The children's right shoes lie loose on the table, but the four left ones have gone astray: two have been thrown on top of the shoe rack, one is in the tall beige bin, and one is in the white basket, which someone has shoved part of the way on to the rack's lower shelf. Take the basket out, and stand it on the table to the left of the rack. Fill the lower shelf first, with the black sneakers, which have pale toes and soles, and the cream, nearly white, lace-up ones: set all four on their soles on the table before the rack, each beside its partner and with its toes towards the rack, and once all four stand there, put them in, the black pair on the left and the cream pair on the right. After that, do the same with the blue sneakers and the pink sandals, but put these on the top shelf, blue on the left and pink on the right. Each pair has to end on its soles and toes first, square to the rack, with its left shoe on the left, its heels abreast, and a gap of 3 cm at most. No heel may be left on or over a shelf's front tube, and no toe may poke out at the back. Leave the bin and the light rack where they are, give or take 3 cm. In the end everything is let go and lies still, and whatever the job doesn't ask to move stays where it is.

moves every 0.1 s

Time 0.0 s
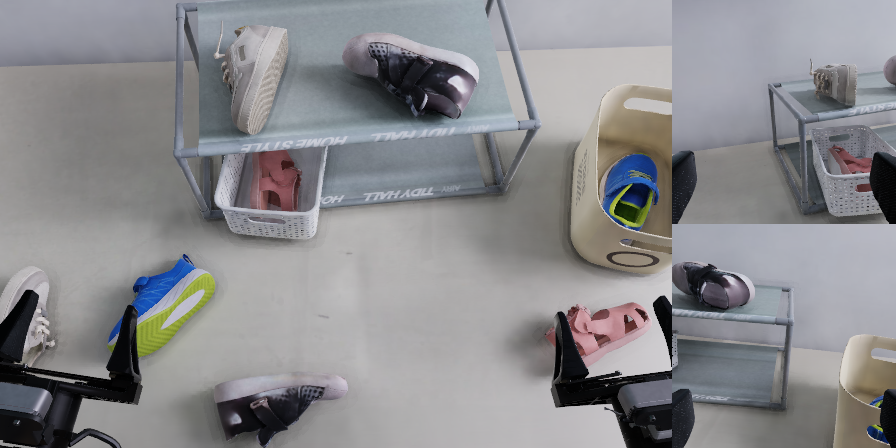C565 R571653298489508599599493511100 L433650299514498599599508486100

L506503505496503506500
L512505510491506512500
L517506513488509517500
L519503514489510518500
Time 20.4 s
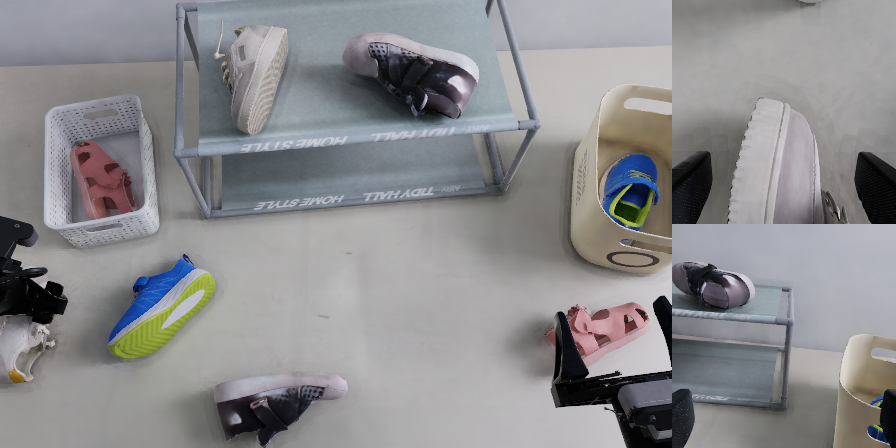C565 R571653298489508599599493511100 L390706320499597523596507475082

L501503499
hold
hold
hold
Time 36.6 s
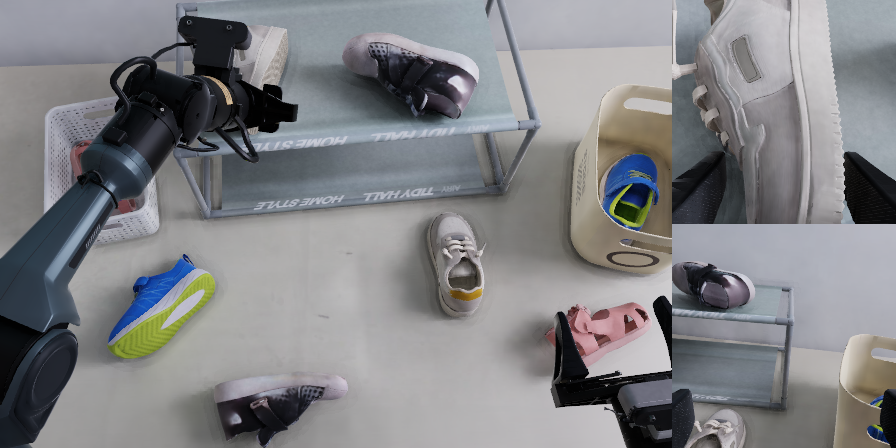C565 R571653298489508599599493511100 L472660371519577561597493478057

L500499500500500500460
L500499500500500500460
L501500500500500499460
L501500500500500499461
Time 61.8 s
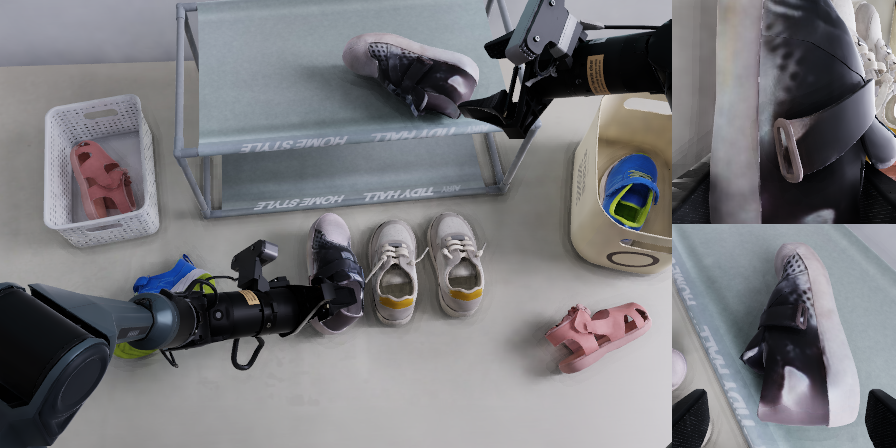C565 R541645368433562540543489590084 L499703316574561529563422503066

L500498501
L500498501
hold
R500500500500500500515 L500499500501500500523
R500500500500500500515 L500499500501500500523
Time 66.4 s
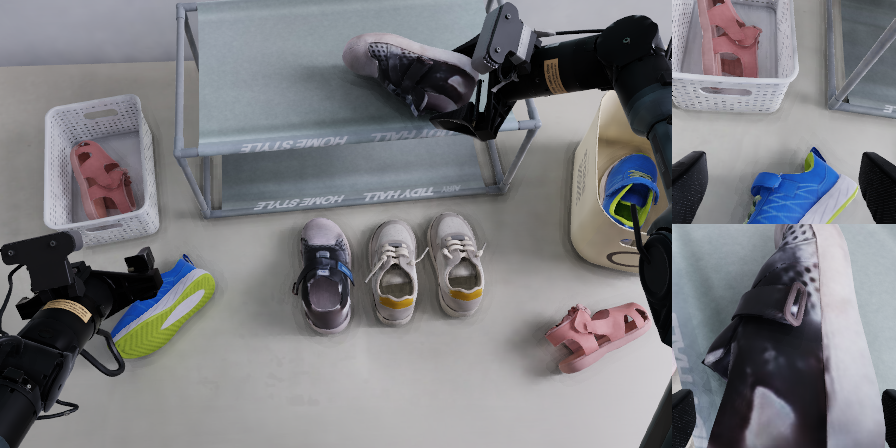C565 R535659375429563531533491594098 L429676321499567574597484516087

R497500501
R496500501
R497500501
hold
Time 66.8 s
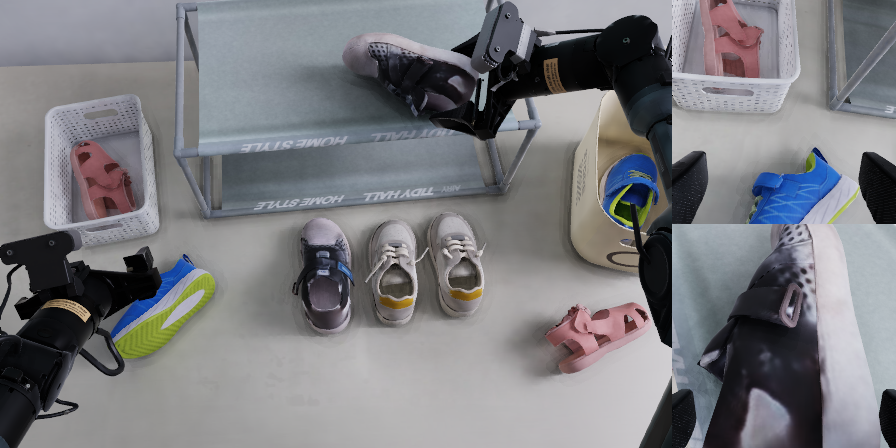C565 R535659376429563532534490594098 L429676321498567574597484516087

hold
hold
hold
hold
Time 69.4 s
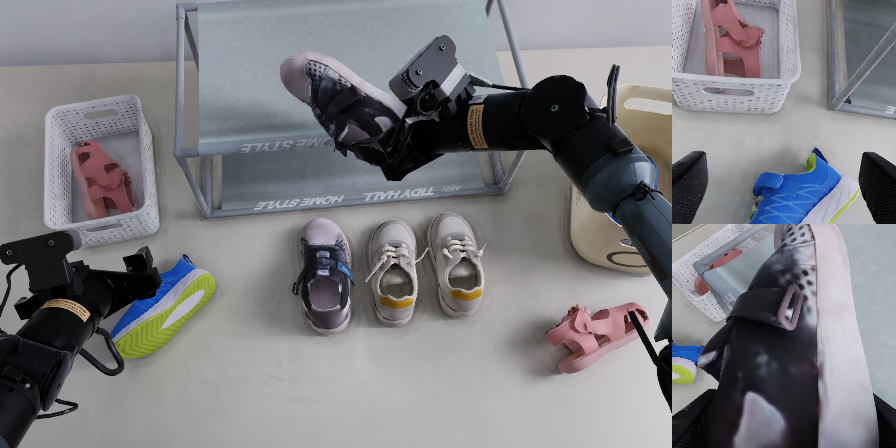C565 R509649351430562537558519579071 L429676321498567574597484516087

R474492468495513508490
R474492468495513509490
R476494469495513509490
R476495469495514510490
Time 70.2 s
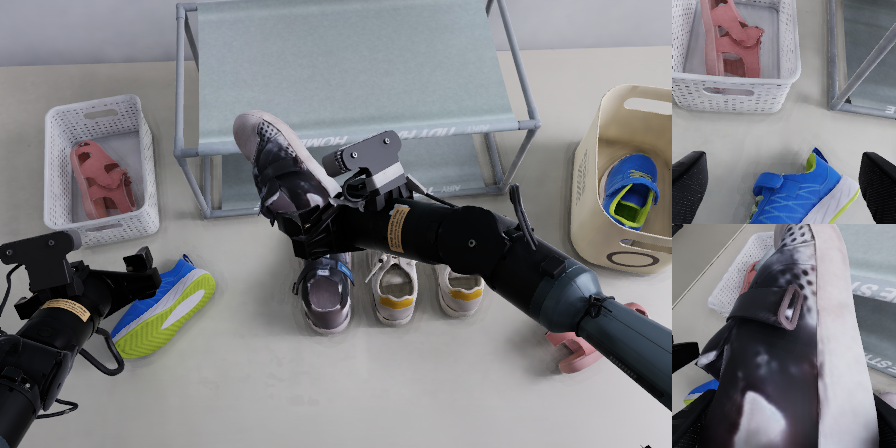C565 R489653327431557544571541557071 L429676321498567574597484516087

R480502473496513511490
R480504474496514512490
R482505478497512511490
R482509481496513512490
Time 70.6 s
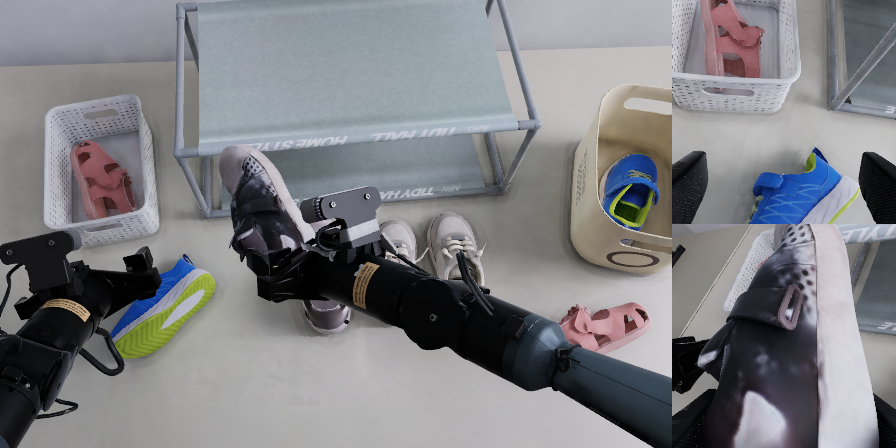C565 R482657317431553549572553544071 L429676321498567574597484516087

R480514483495514512490
R483516487496512511490
R482520490497511510490
R481523492497512511490
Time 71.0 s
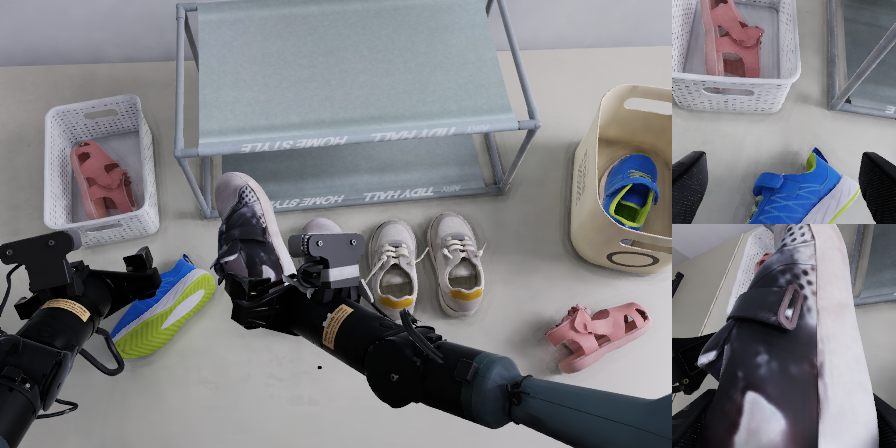C565 R475666311433550555571564528071 L429676321498567574597484516087

R482520494498511510490
R484523496498511510490
R483526496498510510490
R483528497497510510490
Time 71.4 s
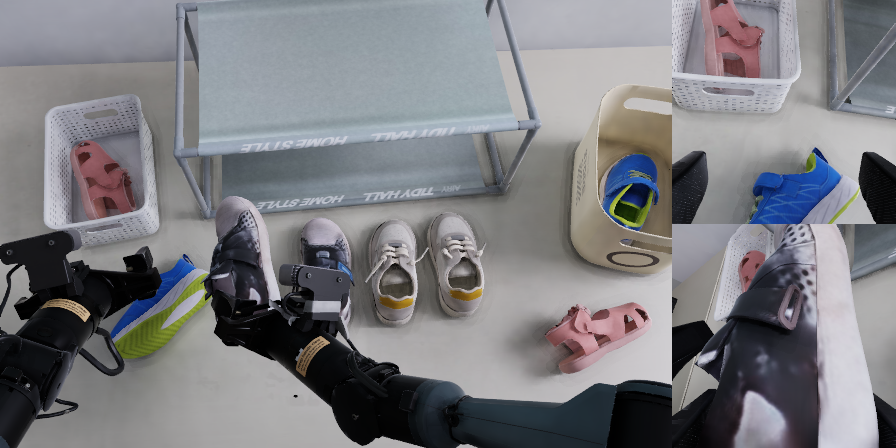C565 R470677309437548560568571514071 L429676321498567574597484516087

R486530499498508509490
R487529502499507509490
R488526504501506508490
R489513504502503507490
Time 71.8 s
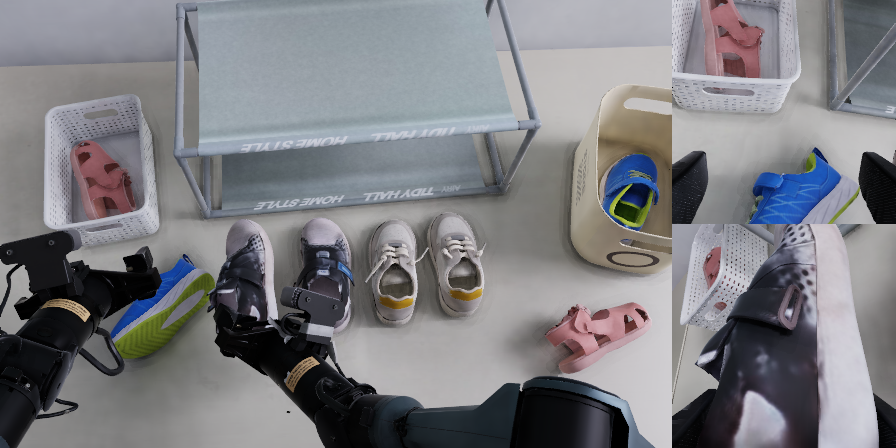C565 R468692308440549564566575504071 L429676321498567574597484516087

R491509503503501506490
R492506503504500505490
R493506503504499504490
R493505502504499504490
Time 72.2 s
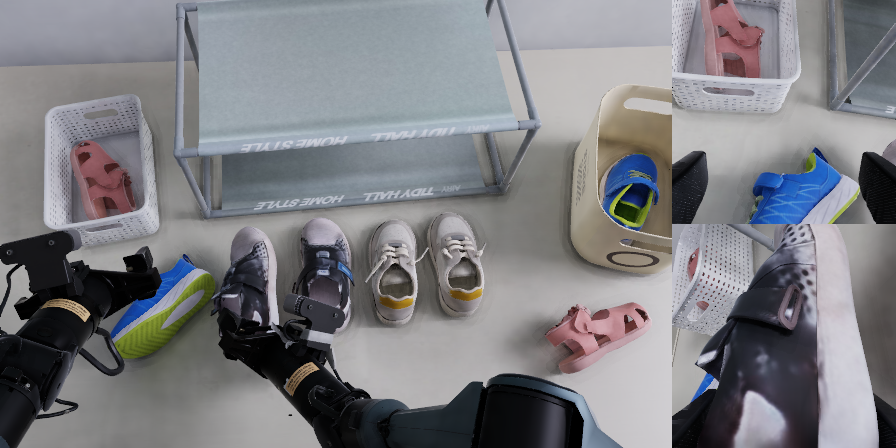C565 R468698309441548565564577501071 L429676321498567574597484516087

R493502502504498504490
R493499502504498504490
R493498502504498503490
R494498503504499503490
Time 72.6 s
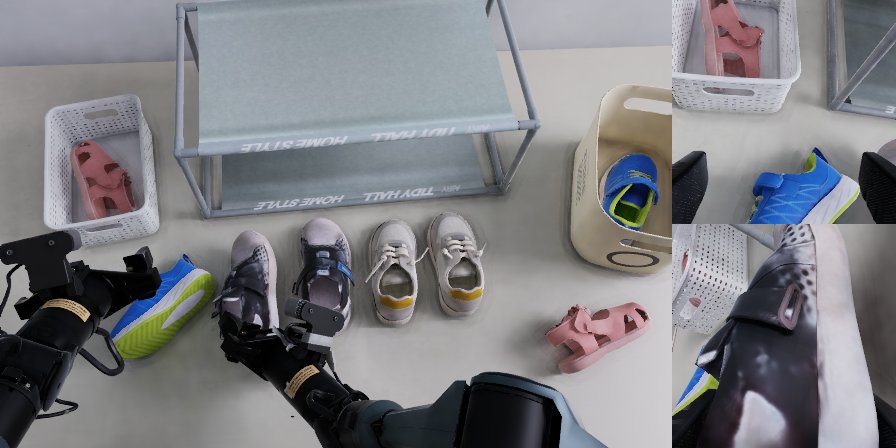C565 R468701309440547565563577502071 L429676321498567574597484516087

R494500503504499503490
R495502502503499502490
R496501501502498502490
R496500500
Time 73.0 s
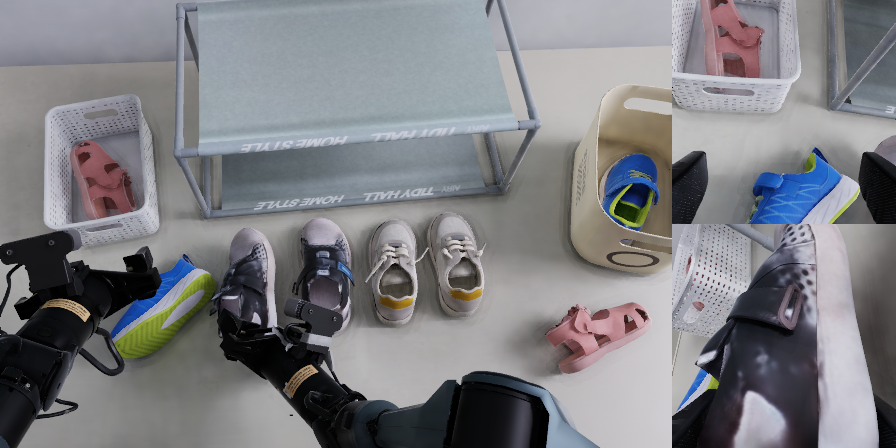C565 R467701310440545566562579503071 L429676321498567574597484516087

R497500499
R498499500
R498499500
R498500500
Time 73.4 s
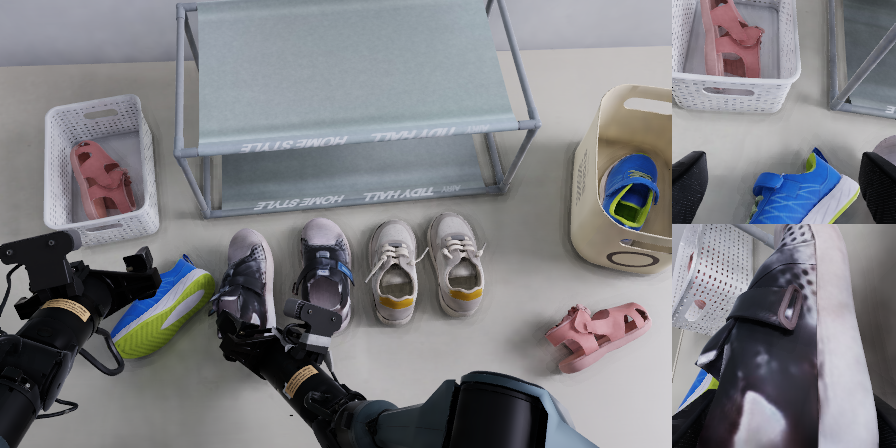C565 R467701310439545566561579504071 L429676321498567574597484516087

hold
hold
hold
hold
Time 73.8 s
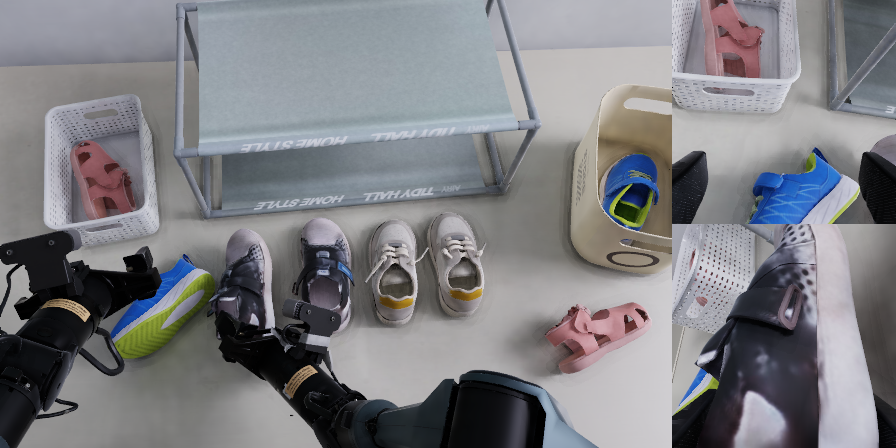C565 R466702309438544565561579505071 L429676321498567574597484516087

hold
R500499501501501500523
R500499501501501500523
R500499500501500500519
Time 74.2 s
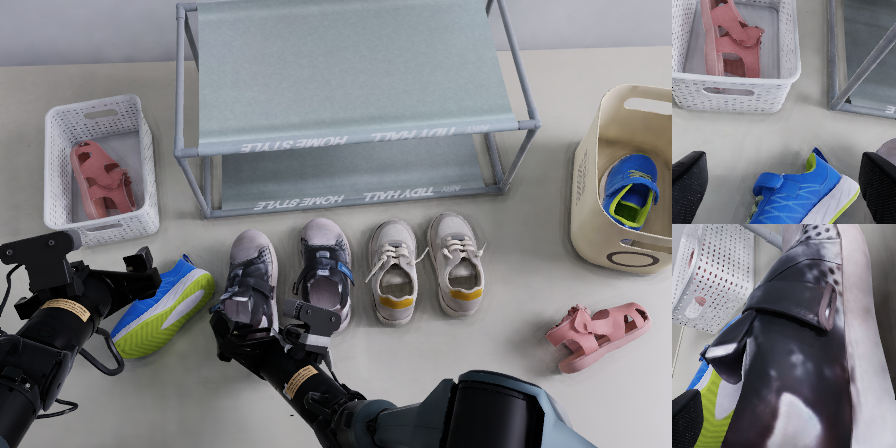C565 R466702310439544565562579505091 L429676321498567574597484516087

hold
R500498500
hold
hold
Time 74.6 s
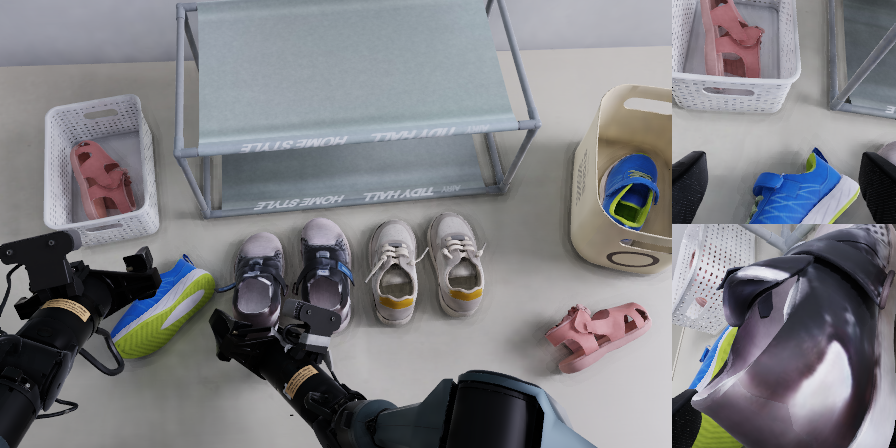C565 R466702310438544566562579505092 L429676321498567574597484516087

R510498493 L513507504502505498500
R520497486 L527514507505509495500
R521497485 L528514507505510495500
R525490483499501500500 L530514504506509495500
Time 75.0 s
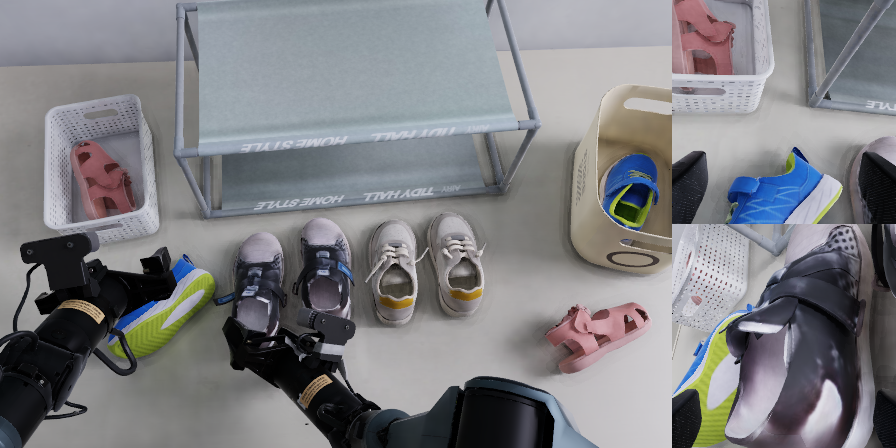C565 R472701306439544566563578506092 L435679323507565576598480509087

R528484480499501499500 L530513502506508496500
R532484478 L531513501506507497500
R537492480502503492500 L532512499506506498500
R541499482505504485500 L532512497507505499500
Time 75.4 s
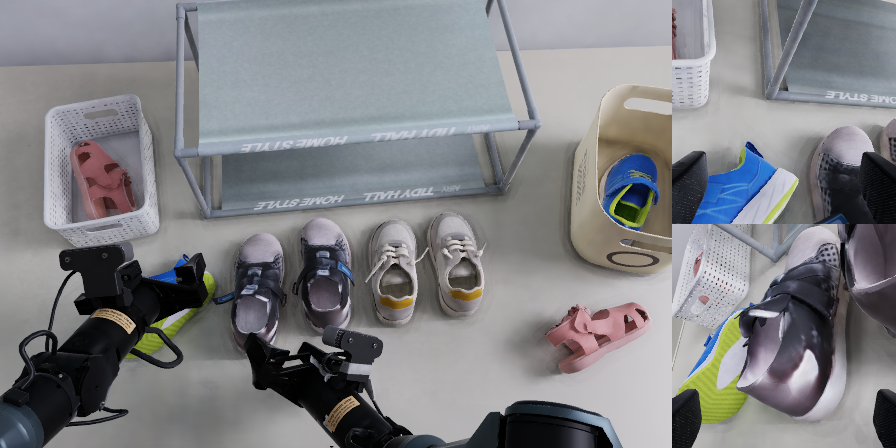C565 R481696300442545568566575507092 L446683323517560578597474499087

R532502488505504487500 L522508497505503500500
R533504495506505485500 L521506493505503501500
R535505498507505483500 L525506490505503502500
R540504501508506480500 L528507484505503503500
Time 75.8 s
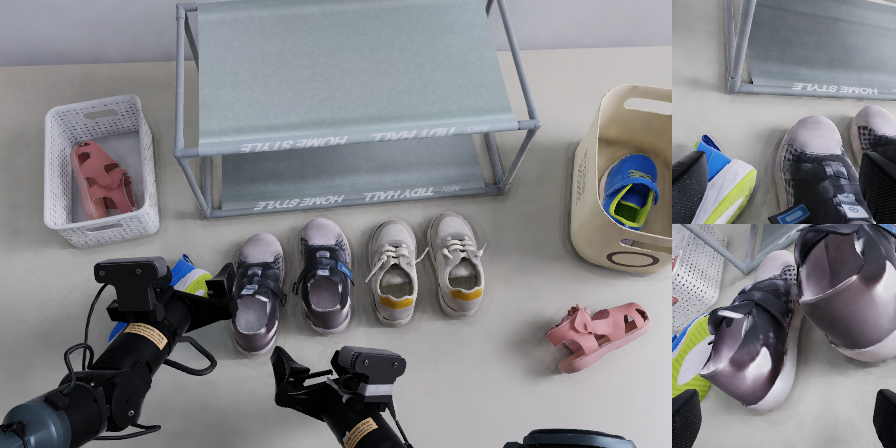C565 R491697297454549574578562508092 L455685321521556580596474493087

R543504502508506479500 L526506480505501503500
R543503504508506478500 L522504476505500504500
R542502504508506478500 L519503474504499505500
R541501506507507478500 L515504471504498507500
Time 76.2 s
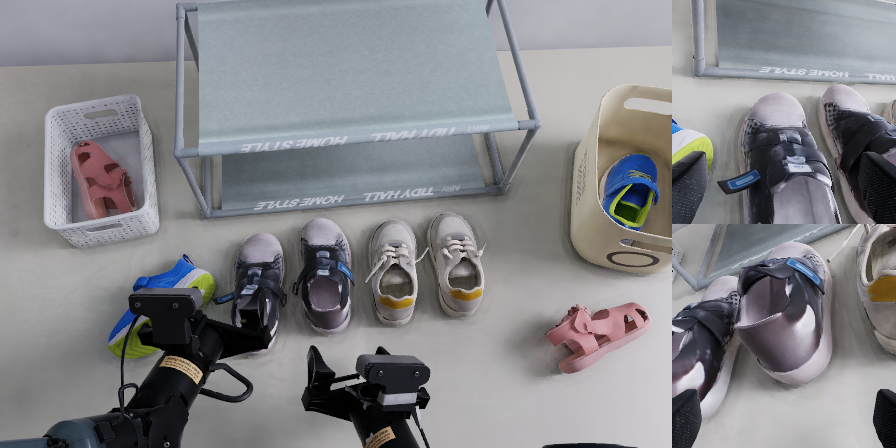C565 R504697298471551581591540507092 L465687313521552583597476491087

R541501507507507478500 L513505469503498508500
R536501510506507479500 L510508469503497510500
R530501511505506482500 L508509471503496510500
R523502511504505485500 L505509475503496509500
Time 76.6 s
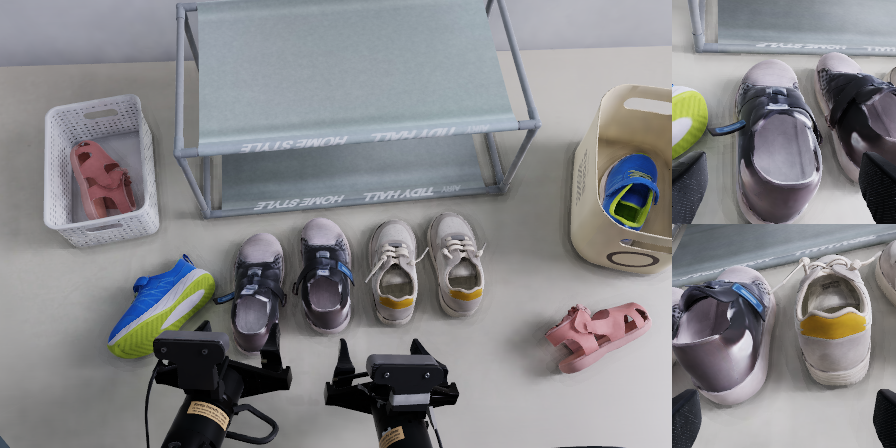C565 R514696301488550586598519503092 L469690303513552584599487493087

R516503509503503490500 L502505484502497506500
R512504510502503492500 L501507493502496506500
R508505511502503493500 L501509498502497506500
R507505512501504493500 L502510500502497506500
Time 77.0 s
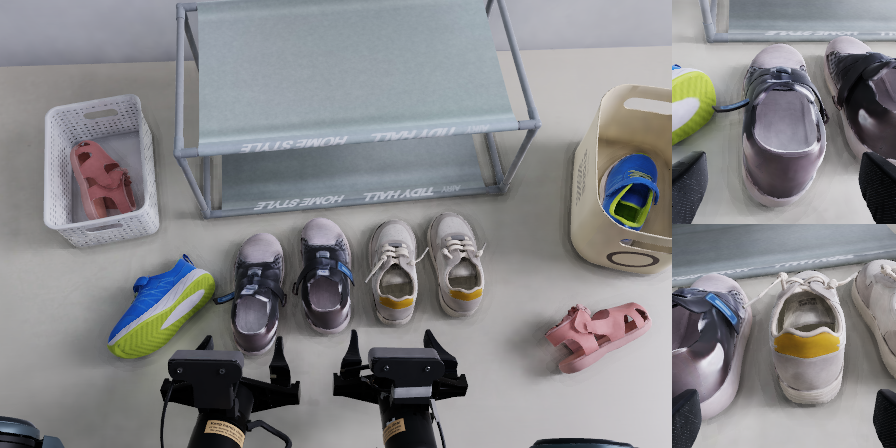C565 R517697304495548588600509501092 L469693300506552585600494497087

R506505511501503494500 L501509500502498505500
R506504509501503495500 L501507500502498504500
R506504508501502495500 L501506500502498503500
R505504508501502496500 L501506500502498503500
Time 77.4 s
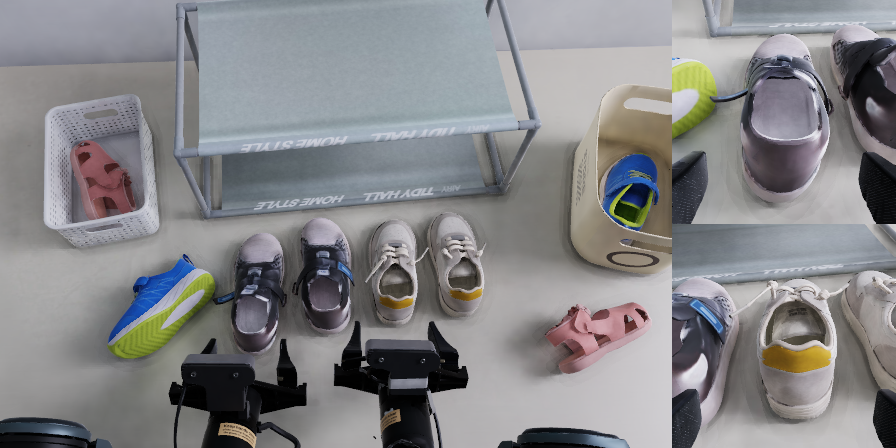C565 R519697306500546589600503498092 L470697300501552586600499499087

R505504508500502496500 L501506500502498503500
R504504506500502497500 L501504500502499502500
R503503504
R502503502
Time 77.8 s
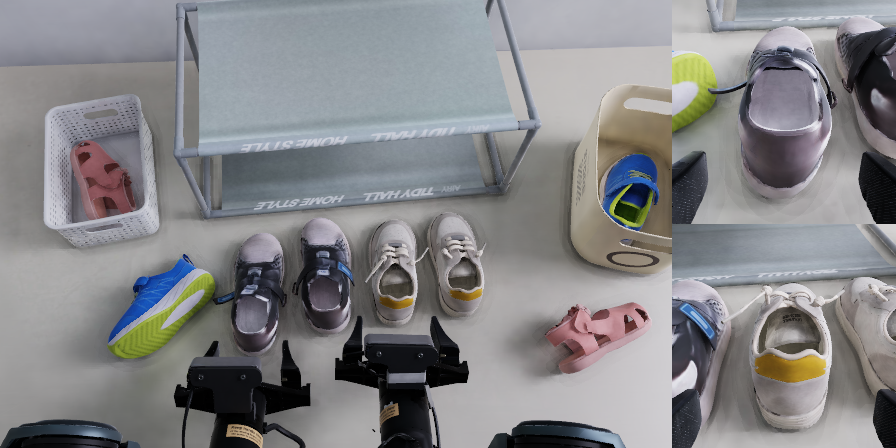C565 R519697308502546589600500497092 L470699300499551586600501501087

R502503501 L499497500
R502504501 L499497500
R502504501 L499498500
R502503500
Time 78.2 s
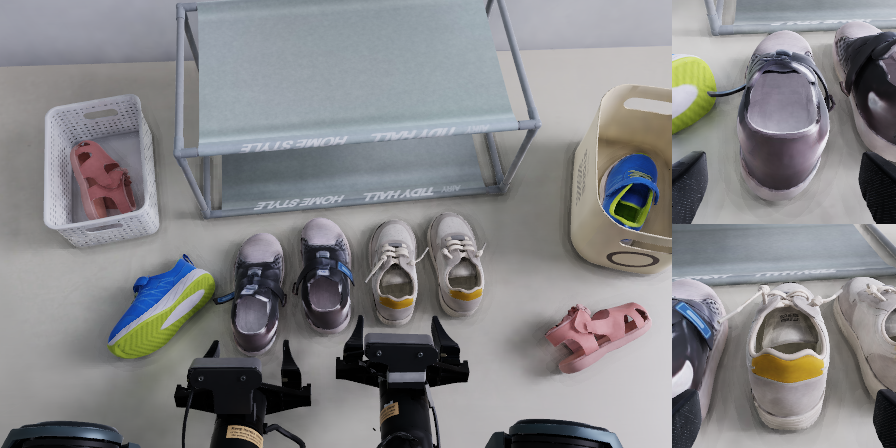C565 R520698308503546589600499497092 L471698300499550587600500500087

R501502500
hold
hold
R500509508499500500484 L498508508
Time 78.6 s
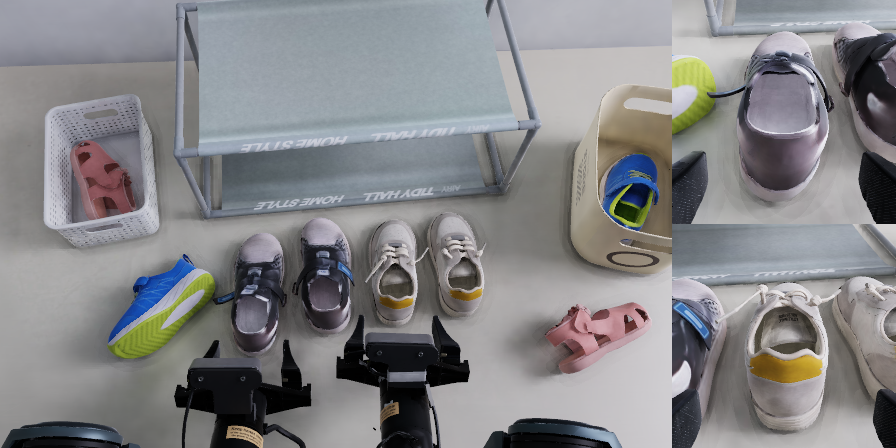C565 R520698309504546589600499496089 L471698300499550587600500500087

R499516516499501500484 L498515514
R498519519500500500491 L498518517500501501500
R496513512 L500514512
R495510510 L500513510
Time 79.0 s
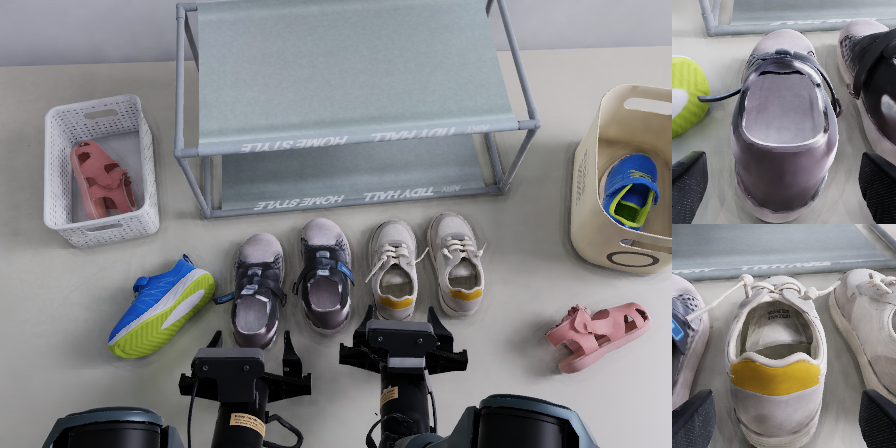C565 R521703314506546589600499494077 L471703304499548587600501500087

R495509509 L500512509
R495509510 L500512509
R496508508 L500511508
R496507507 L500510507
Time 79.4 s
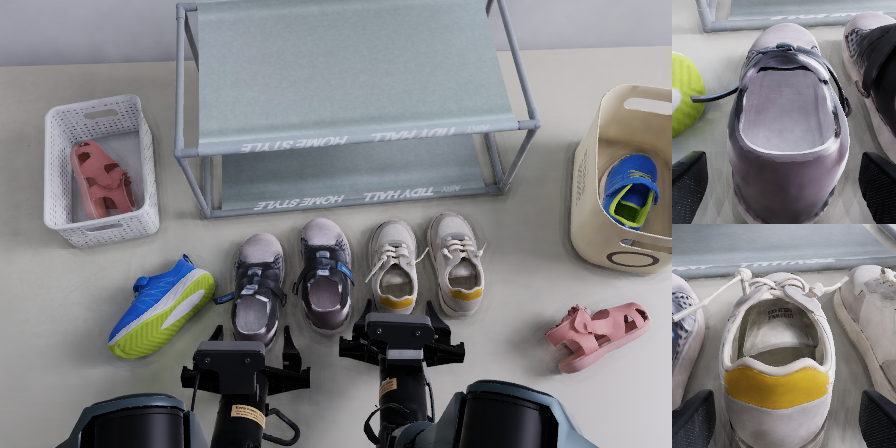C565 R521706317506546589600499494077 L470706307499549587600502500087

R496506506 L501510506
R496506506 L501509506
R496506506 L501508507499501499500
R496505505 L501506506
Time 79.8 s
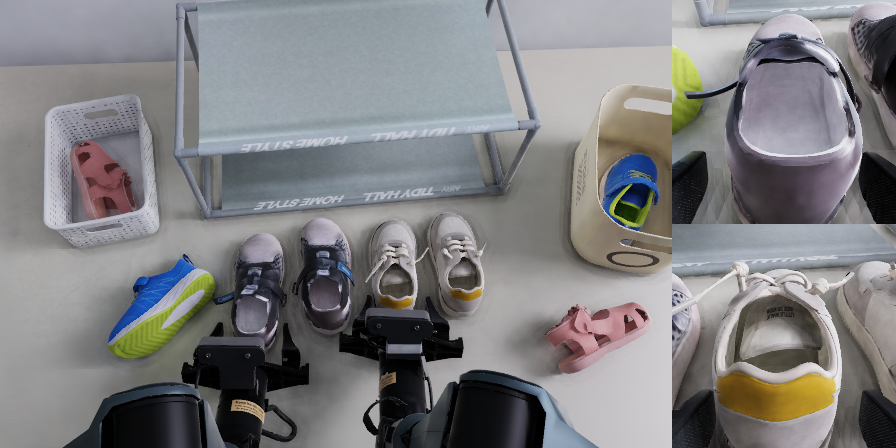C565 R521708319506546589600499494077 L470708309500550587600502499087

R496503502 L502504504
R496501501 L502502502
R496500500 L501500502
R497500500 L501500502
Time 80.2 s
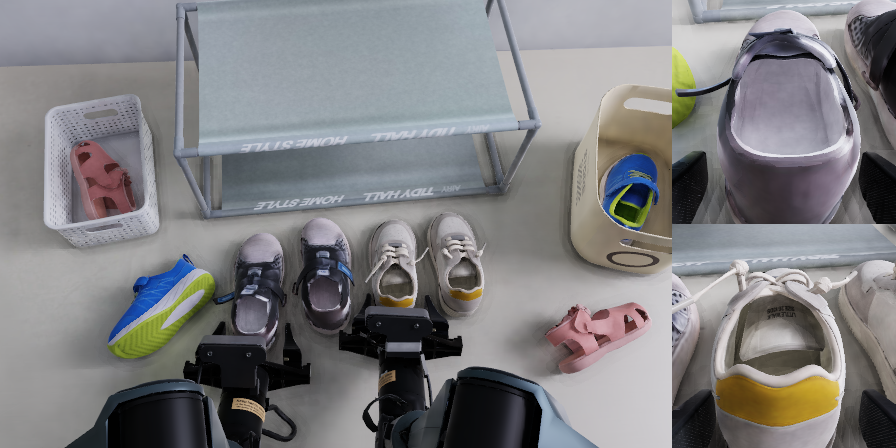C565 R521709319505546589600499495077 L470709309501550587600502498087

R497500500 L501500502
R497500500
hold
hold
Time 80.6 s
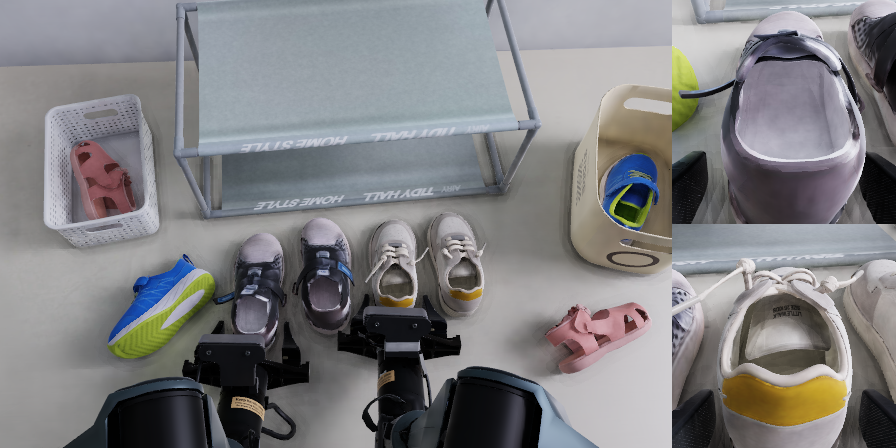C565 R520709319504546589600499496077 L470709309500550587600502499087

hold
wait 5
R500500500500501500460 L500500500500500500460
R500500500500501500460 L500500500500500500460
R500500499500500500460 L500500500500500500460
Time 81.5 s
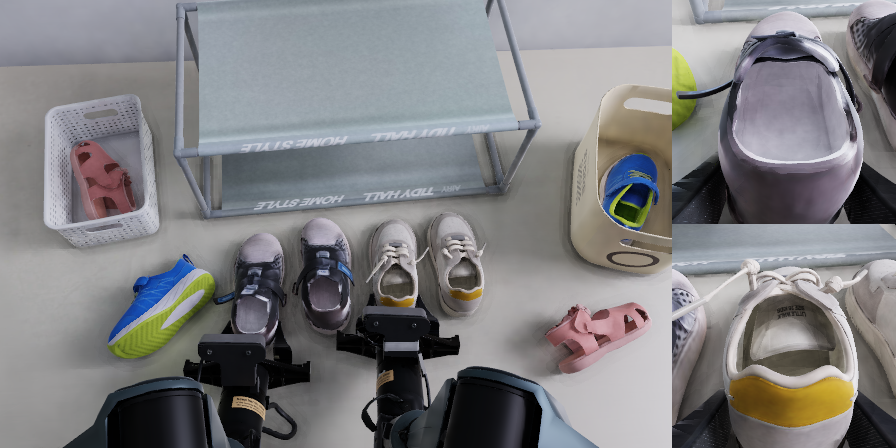C565 R520709320504546589600500496059 L470709310500550587600502499062

R501500499500500500460 L500500500500500500460
R501500499500501500460 L500500500500500500460
R501500499500501500460 L500500500500500500460
R505483507500500500490 L498485509
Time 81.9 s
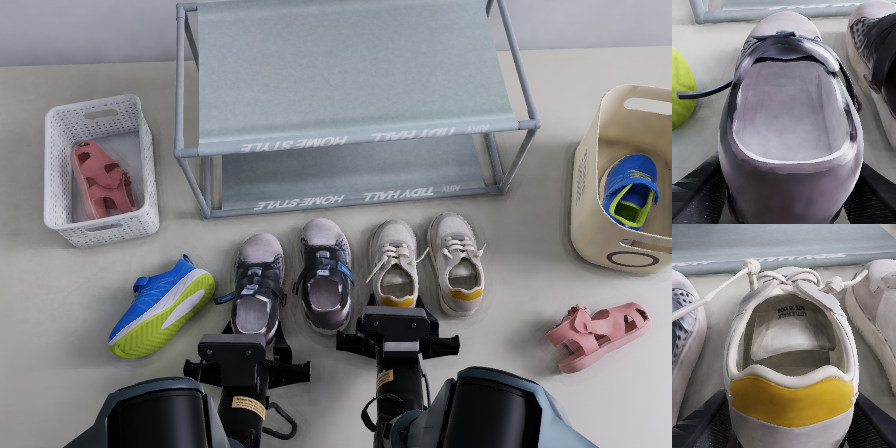C565 R520709320504547588600500496059 L470709310500550587600501499062

R508466514501499500490 L496470518501498500490
R512463525502498500490 L493468530503498501490
R513468533504497499490 L492474538504498501490
R512475537504496499490 L490481542504497501490
